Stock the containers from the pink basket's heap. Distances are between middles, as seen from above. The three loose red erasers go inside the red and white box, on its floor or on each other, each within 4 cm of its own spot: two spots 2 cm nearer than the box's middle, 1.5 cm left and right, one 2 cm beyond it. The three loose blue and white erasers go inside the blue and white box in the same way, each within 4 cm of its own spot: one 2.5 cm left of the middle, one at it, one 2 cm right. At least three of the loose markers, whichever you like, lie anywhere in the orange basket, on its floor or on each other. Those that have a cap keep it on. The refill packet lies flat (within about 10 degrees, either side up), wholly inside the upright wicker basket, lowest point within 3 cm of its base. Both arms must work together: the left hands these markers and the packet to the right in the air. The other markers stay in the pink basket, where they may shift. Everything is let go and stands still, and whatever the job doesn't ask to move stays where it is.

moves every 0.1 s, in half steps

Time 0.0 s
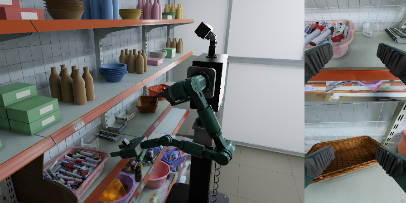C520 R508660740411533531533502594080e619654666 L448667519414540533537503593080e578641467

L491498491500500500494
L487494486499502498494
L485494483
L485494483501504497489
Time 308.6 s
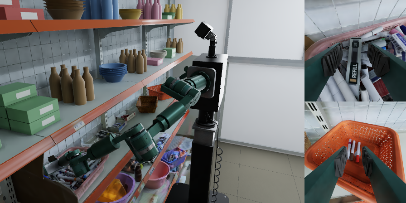C520 R535658813428558538547501588028e604653728 L377667475440564549564501577045e486590426

L496504500497500499500
L497506499
L498508501
L498508501
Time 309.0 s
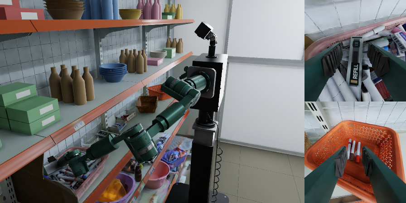C520 R535658813428558538547501588028e604653728 L376668475440564548563501577045e485591427

L498508501
L498508501
L499510503
L499506503
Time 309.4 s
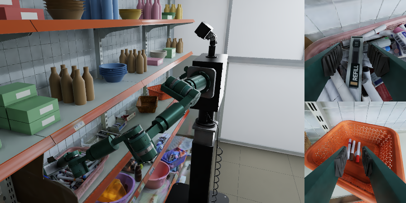C520 R535658813428558538547501588028e604653728 L375668475440564548564502577045e485592427

L500502500500500500460
L502502499501500497460
L500502500501500497466
L500500500500500500473
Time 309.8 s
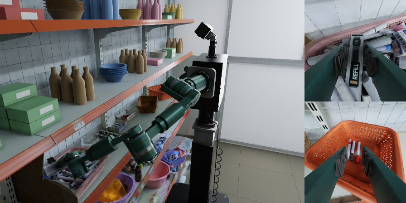C520 R535658813428558538547501588028e604653728 L376669475441565548564501577028e484592428

L501500502500500500473
L500502500500500500473
hold
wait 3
L495488504504500505490
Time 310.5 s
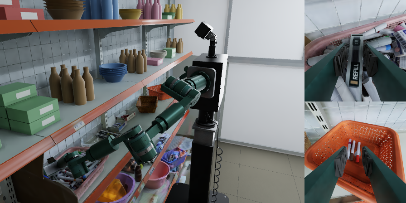C520 R535658813428558538547501588028e604653728 L375669475440564549564501577027e485593427

L493478508510500511490
L491480509510498513490
L489482510510498511490
L487480510509500509490
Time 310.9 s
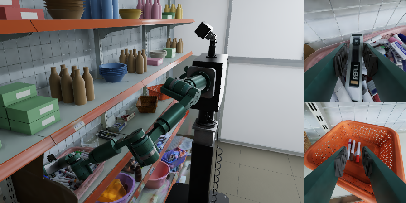C520 R535658813428558538547501588028e604653728 L373664478435555553564501577027e487596427

L491484509508500507490
L488484508506500508490
L485482511506500508490
L484480514506500508490
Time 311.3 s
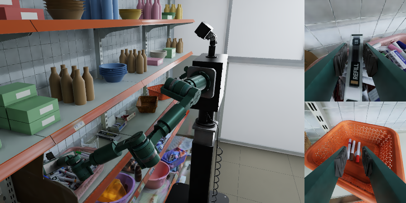C520 R535658813428558538547501588028e604653728 L371661479432548555563501577027e488600427

L484482514506500508490
L491488509504500505490
L493486508504500505490
L489480510504500505490
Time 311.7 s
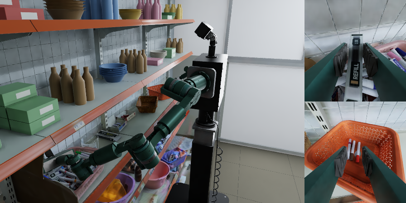C520 R535658813428558538547501588028e604653728 L368657482430543557563501578027e487602429

L487480510504502505490
L485478511505502506490
L493486508
L495484504498500501490
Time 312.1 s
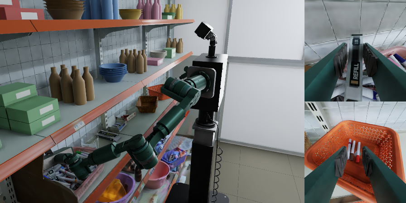C520 R535658813428558538547501588028e604653728 L366654484429540559564500577027e486603430

L495476503497500499490
L495474503496500497490
L498486501
L497494499
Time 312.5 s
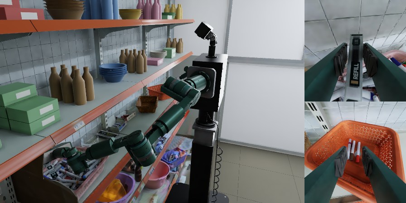C520 R535658813428558538547501588028e604653728 L365649484430541558564501577027e485599428

hold
hold
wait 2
R495500489502496499500 L511500504
R490500478504492498500 L520498510
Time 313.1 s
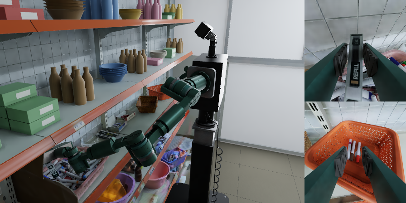C520 R534658812428558538546500589028e604653728 L367649486430541558564500577027e486598428

R489500476504490500500 L525500511
R491500476503490501500 L525498511
R491500476502492499500 L525498511
R488498475504492500500 L525500511497498499490
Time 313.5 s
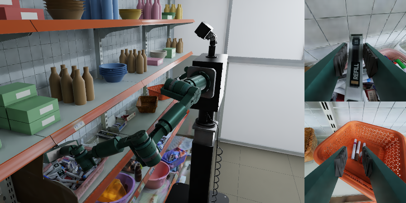C520 R532658806425557534540497592028e606654726 L372649489430542558564500577027e490596425

R488498475504492500500 L526502512
R490500474504492498500 L523500511
R491500476504490500500 L523498511
R489500476503490501500 L526498512497500499490
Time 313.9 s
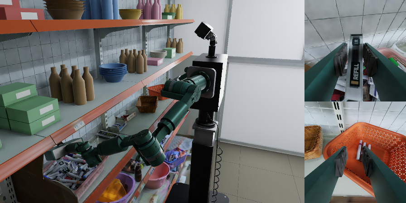C520 R530658801423556531533494594028e607655724 L377648491430542557564501577027e493595422

R492500482502494499500 L519500509
R491500480502494499500 L519500507
R489498476503492501500 L522500510
R491498476504490500500 L524500513
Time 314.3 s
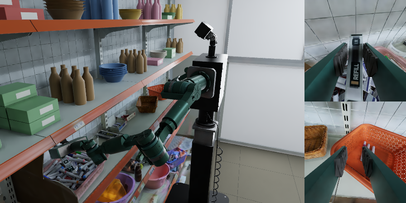C520 R528658796421555527528492596028e607656723 L382647493430543557563502577027e496594421

R490500474504492500500 L524500513498500501490
R488500475504492500500 L526500512
R488500475503490501500 L525500511497500499490
R491500476503492501500 L523500511
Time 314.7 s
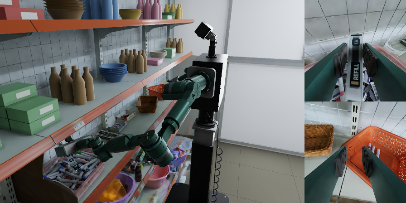C520 R525658791419554524522490597028e609656721 L387647497430543556564503577027e499594419

R493500481502494499500 L517500508
R491500480502494499500 L518498509
R489498476504492500500 L521498512498500501490
R490498474504490500500 L524500513
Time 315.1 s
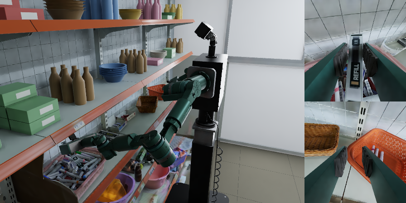C520 R523657786418554520516487598028e609657719 L391646499430544556564503577027e501593418

R491500476504492500500 L524500513497500499490
R488500475504492500500 L524498513
R488500475503490501500 L523498511
R491498476503490501500e513500500 L523500511498502501490
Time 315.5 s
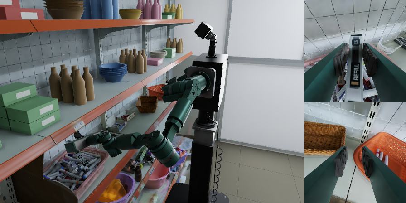C520 R521657780417553516509485598028e610657718 L396646502430545556564504577027e503593417

R493500481503494501500 L518500509
R492500482503494501506 L514500511
R489500476504492500506 L517500517498502501490
R490498474504492500500 L519500518496502502490
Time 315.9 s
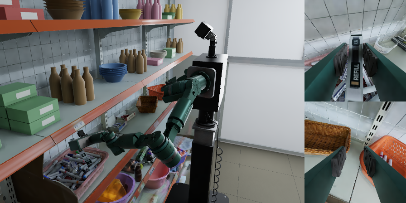C520 R519657776416552513504482598033e612657717 L400645505430545556565505576027e504594417

R490498474503492501500 L519500518496502502490
R490500474503492501500 L519502518
R490500474504492500500 L520502519497502499490
R488500475504490500500 L520500519496504500490
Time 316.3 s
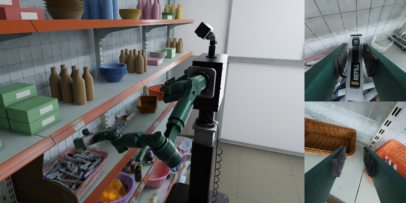C520 R517657770415551509498479598033e612657716 L405646509431546557566507575027e504594417

R492500484503494501500e511498504 L512498512
R494498483503496501500 L510502513498502501490
R492500477503492501500 L512502521497504504490
R490500474503490501500 L514502525497506504490
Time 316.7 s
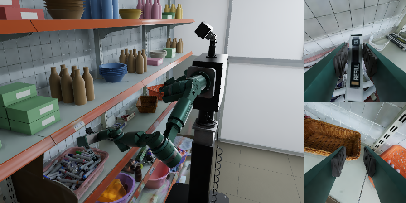C520 R515656766414550506493477597033e614658715 L407646513432546557568510573027e504594417

R490498474504492500500 L513502523496506502490
R490500474504492500500 L513502523496506502490
R488500475503492501500 L513500523497504504490
R489498476503492501500 L513500523497504504490
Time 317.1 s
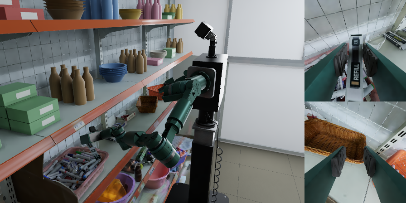C520 R513657760414550501487474596033e614658714 L411647518434546559571512570027e502595418

R494498483503494501500 L508502518
R493500481503494501500 L508502518496504502490
R491500476503492501500 L512502521496506502490
R490498474503492501500 L511500524496506502490
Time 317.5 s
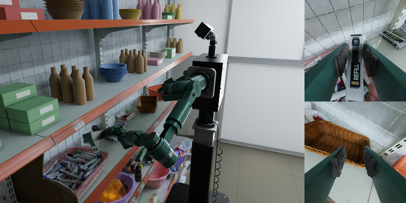C520 R511656755413550498482472594033e614658714 L413648523436547560573514567027e500596419

R491498476504492500500 L512500525497506504490
R491500476504492500500e508500503 L512500525497506504490
R488500475503492501500 L511502524496504502490
R490498474503492501500 L511502524496504502490
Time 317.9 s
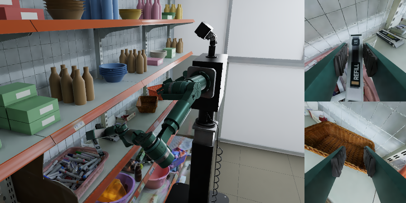C520 R509656750413550494476470592033e614658714 L416648528437547562575517563027e497596421

R493498481503494501500 L508500518497504504490
R493500481503494501500 L508500518497504504490
R491500476503494501500 L513502523496506502490
R490498474504494503500 L511500524497506504490
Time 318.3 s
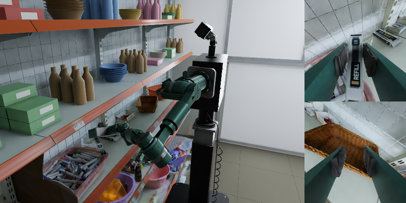C520 R507656745413549491472468590033e614658713 L418649532439548563577520560027e495597422

R491498476505492502500 L511500524497506504490
R491500476504492500500e503498507 L513502523496506502490
R491500476503492501500 L511502524497504504490
R491500476503492501500 L511502524497504504490
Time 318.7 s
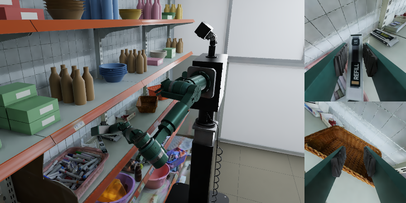C520 R505656739413548487467465587033e614658713 L421649537440548564579523557027e492599424

R491498476503492501500 L514502525496506502490
R491498476503492501500 L512500525497506504490
R491498476505494502500 L511500524497506504490
R490498474505494502505 L511502524496506502490
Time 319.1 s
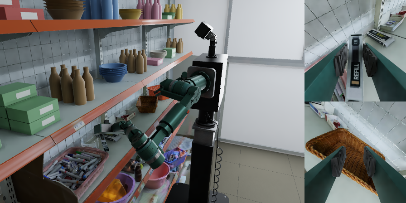C520 R503656734414548483462462584035e614658712 L424650543442549566581526552027e490601427

R490500474503492501505 L511500524497504504490
R491500476503492501500 L511500524497504504490
R493498475503494501500 L514502525496506502490
R493498475503494501500 L512502525499506503490
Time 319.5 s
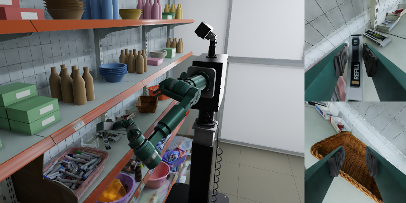C520 R501655728414548480458460582038e613659711 L427650548444549567583529548027e487603430

R490500474504492503500 L511502524499506503490
R490500474504492503500 L513502523497506504490
R493498475503494501500 L512500525497504504490
R493498475504494500500e498500505 L512502525496504502490
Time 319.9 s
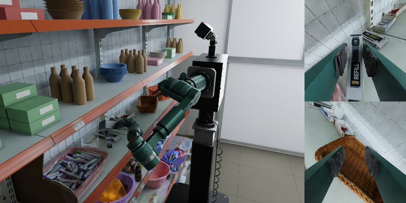C520 R499655722415547476454457578038e612659710 L429651553445549568584532544027e485606433

R491498476504492500500e499500507 L514502525496506502490
R491498476503492501500 L514500525497506504490
R493498475503494501500 L511502524497504504490e497524517
R493500475504494503500 L511502524499504503490
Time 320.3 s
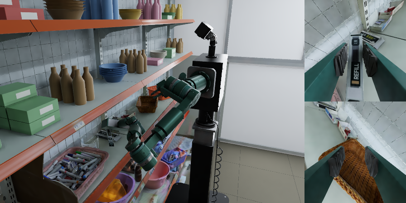C520 R497655717416547473451454574038e611659711 L432652558447550569585534540027e483610436

R493500475504494503500 L514504525498506501490
R493498475503494501500 L514502525497506504490
R493498475504494500500 L512500525497506504490
R492500473504494500500 L514502525497506504490
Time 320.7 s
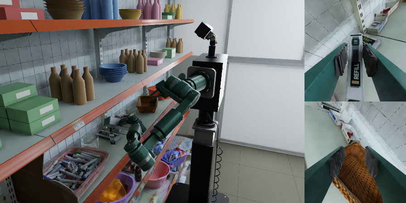C520 R496655711417547471448452571038e610659709 L435652564449550570586537536026e481613440

R492500473503494501500 L513502523497504504490
R493498475503494501500 L514502525496504502490
R493498475504494503500 L512502525497506504490
R493498475504494503500 L511502524499506503490
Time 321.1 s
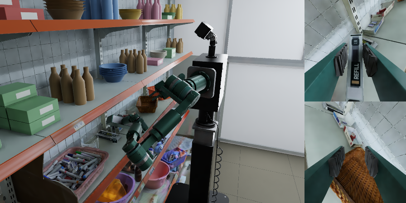C520 R494654706418547468445450567038e608659708 L438652569451550571586539532026e479616444

R493500475504494500500 L513502523499506503490
R493500475504494500500 L514502525497506504490e499526522
R494498472503494501500 L514502525496504502490e498526525
R494498474503494501500 L514502525498504501490
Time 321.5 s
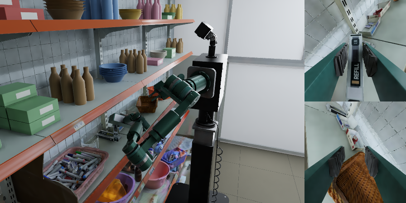C520 R493654700419547465443448563038e606660707 L441653574453551572587542528026e478620449

R493498475503494501500 L512502525497506504490
R493498475504494500500 L514502525497506504490
R494500474504494500500 L514502525497504504490
R494500474504496503505 L514502525497504504490
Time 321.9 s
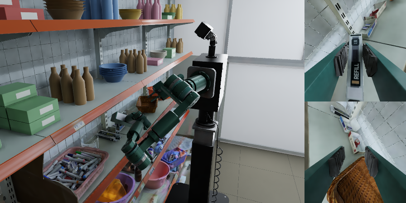C520 R492654694420548463440445559039e604660705 L444654579454551573587544523026e476623454

R494500474503496501505 L514502525497506504490
R494498474504494500500e491500500 L513502523497506504490
R494498474504494500500 L513502523499506503490e504522522
R494498474503496501500 L514502525499506503490e505524524
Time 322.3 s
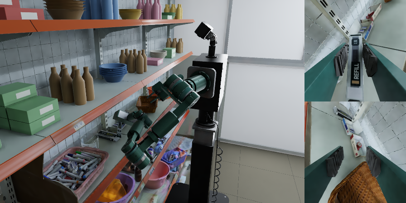C520 R490654688421548462438443555042e602660704 L447654585456551574586547519026e475626459

R494498474503496501500 L514504525496504502490
R494500474504496500500 L511500524497504504490
R494500474504496500500 L514500525499506503490
R496498473503496501500 L514502525497506504490
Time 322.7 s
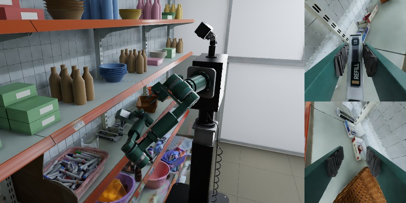C520 R489653683422549461437442551042e601660702 L450654590458552575586549514026e475629464

R497498475503496501500 L514502525497504504490
R496500473504496500500 L514502525497504504490e504520527
R494500474504496500500 L513502523497506504490e506518526
R496498473504496500500 L514504525499506503490
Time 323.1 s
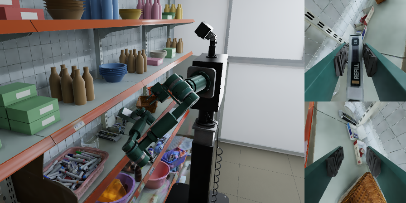C520 R489653677423550460436440548042e599660699 L453655595460552575585551510026e474631470

R497498475 L514504525499504503490
R497498475504496500500 L514502525497504504490
R498500472504496500500 L514502525497506504490
R496500473503496501500 L513502523497506504490
